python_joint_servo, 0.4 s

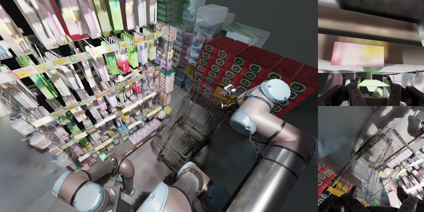R joints 44 -126 110 -94 -70 -41, 373 -364 1042, 47 1 -88, 1 100 1, 87. L joints 69 53 52 -232 -27 -49, 413 537 39, 58 73 -36, -79 62 0, 60. Camera -74 3 1575, 66 -2 -75, 0 -100 3
right.servo_j([0.763, -2.207, 1.927, -1.632, -1.223, -0.721])
right.gripper.move(0.087)
left.servo_j([1.206, 0.930, 0.915, -4.057, -0.475, -0.857])
left.gripper.move(0.060)

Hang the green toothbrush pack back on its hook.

left.servo_j([1.570, 0.967, 0.619, -4.110, -0.731, -0.472])
left.gripper.move(0.020)
